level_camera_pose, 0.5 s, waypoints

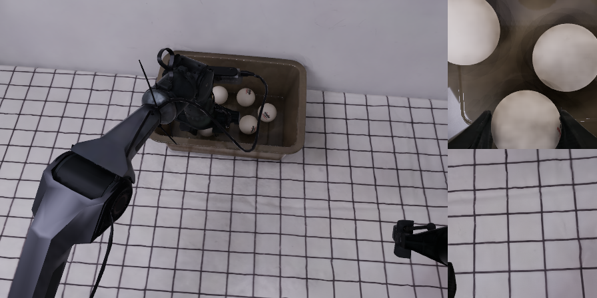R 328 672 237, 4 87 48, 100 0 -10, 100. L -33 781 505, 9 98 18, 99 -7 -12, 39. Camera 815, 0 86 51, 100 0 0
R582668309504587548600500490100 L492695376509598518599493488039

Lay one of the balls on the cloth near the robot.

L492697376510598518599492489058
